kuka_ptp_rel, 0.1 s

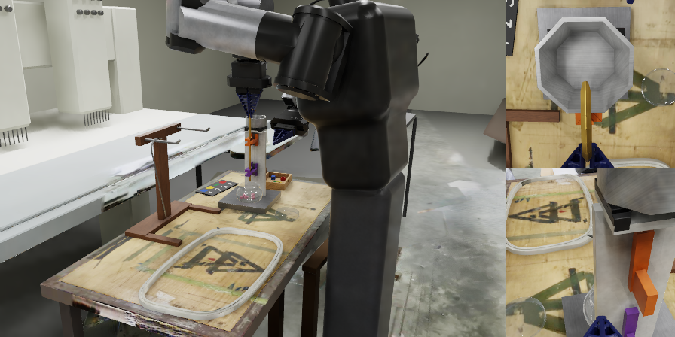R joints -34 -87 62 -102 12 -54 -33, 271 -153 172, 1 95 -30, 100 -1 1, 0. L joints -106 38 -65 -103 100 88 75, 292 -48 271, 3 -16 -99, -98 -19 0, 5. Camera -344 993 497, 49 -82 -30, -86 -52 0

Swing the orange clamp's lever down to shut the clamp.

R: PTP_REL {A1 0.05, A2 -0.02, A3 -0.01, A4 0.07, A5 -0.02, A6 -0.08, A7 -0.06}
L: GRIP(0.0)
